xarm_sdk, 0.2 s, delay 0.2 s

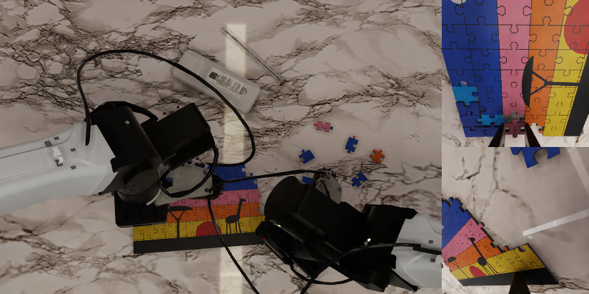R 153 -83 17, 20 44 -88, -54 -70 -47, 0. L 195 92 22, -1 0 -100, -99 -12 1, 18. Camera -2 -4 859, 32 -1 -95, 2 -100 2
right.set_servo_cartesian([153.3, -82.7, 16.5, -151.6, 5.8, -34.6])
right.set_gripper_position(0)
left.set_servo_cartesian([195.0, 91.9, 21.6, 179.6, -0.1, -83.1])
left.set_gripper_position(164)

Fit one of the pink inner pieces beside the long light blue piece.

right.set_servo_cartesian([156.2, -92.2, 10.5, -153.6, 4.3, -35.9])
left.set_servo_cartesian([196.1, 91.5, 16.7, 179.7, -0.3, -83.1])
left.set_gripper_position(143)
